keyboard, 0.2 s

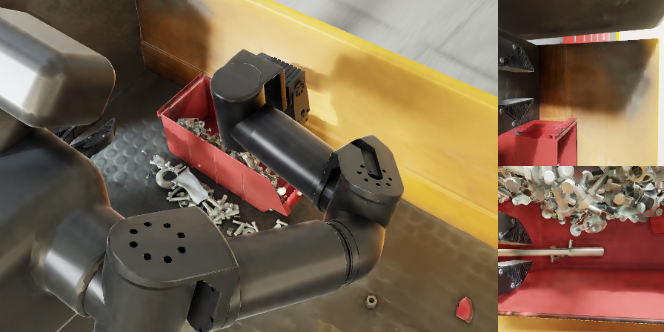R 78 947 688, 16 99 4, 61 -13 78, 19. L -279 910 761, 59 14 80, 81 0 -59, 34. Camera 1012, 0 81 58, 100 0 0

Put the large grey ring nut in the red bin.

R> a6 r30 s1
